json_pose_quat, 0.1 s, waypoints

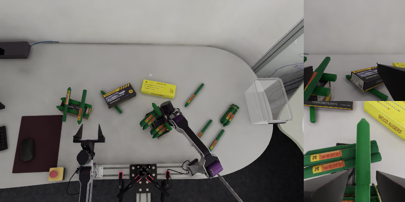R 305 -112 162, 36 22 -90, 53 -85 0, 39. L 239 289 194, 100 -1 -3, -1 -100 1, 88. Camera -7 14 1301, 33 -6 -94, -2 -100 5
{"right": {"position": [0.305, -0.112, 0.162], "rotation": [0.059, -0.938, -0.267, -0.211], "gripper": 0.039}, "left": {"position": [0.239, 0.289, 0.194], "rotation": [0.006, 0.719, 0.001, 0.695], "gripper": 0.088}}

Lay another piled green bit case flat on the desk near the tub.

{"right": {"position": [0.306, -0.112, 0.141], "rotation": [0.053, -0.942, -0.263, -0.202], "gripper": 0.040}}
